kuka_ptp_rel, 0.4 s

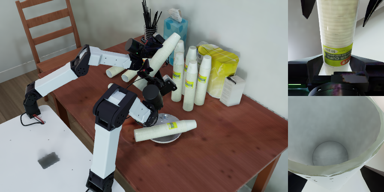R joints 13 104 50 80 -36 70, 419 -83 308, 55 76 35, -62 9 78, 80. L joints -27 154 136 74 54 -104, 487 -84 357, -4 -88 48, 56 -42 -72, 49. Camera -237 -854 988, 48 60 -64, 78 -62 0

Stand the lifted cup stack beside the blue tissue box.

R: PTP_REL {A1 -0.04, A2 0.06, A3 0.00, A4 0.11, A5 -0.08, A6 0.03}
R: GRIP(80.5)
L: GRIP(27.6)
